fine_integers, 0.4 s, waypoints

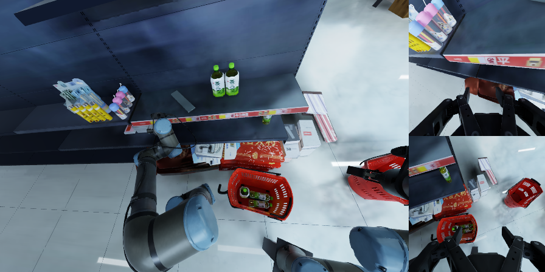R 373 -367 1023, 45 -1 -89, -1 -100 0, 87. L 362 611 909, 22 66 -72, 59 -68 -44, 62. Camera 71 4 1596, 42 35 -84, 38 -90 -19
37266,-36708,102269,30510,-157,7289,8746,36211,61059,90886,-23557,-6779,-5647,6174

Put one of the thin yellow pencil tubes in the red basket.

37266,-36708,102270,30510,-157,7289,8755,34393,72913,102141,-21549,-10151,-7461,6213
